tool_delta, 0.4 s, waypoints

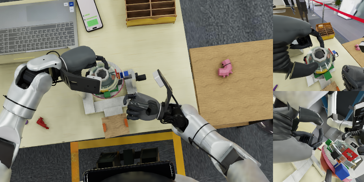R -26 995 168, -69 -68 -24, -72 62 31, 15, tips 65 98 110, 64 115 140, 46 91 76, 21 106 83, 1 113 79. L -114 971 251, 49 82 -28, -53 3 -85, 43, tips 60 -102 107, 59 -149 127, 32 -104 59, 13 -114 66, -8 -116 61. Camera 1233, 0 98 20, 100 0 0

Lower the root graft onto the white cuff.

R500500500500500500503t500500499i500499500m500500500 L500500500500500500490t499496496i500499500
